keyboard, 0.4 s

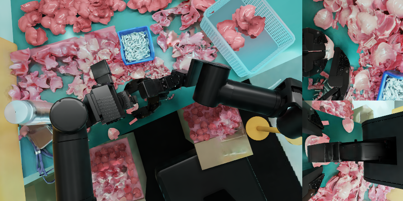R -89 738 47, -74 60 -30, -37 0 93, 65. L -86 726 51, 12 99 8, 92 -14 37, 2. Camera 752, 0 100 8, 100 0 0

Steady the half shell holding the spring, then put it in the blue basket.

R> x11 L> z15
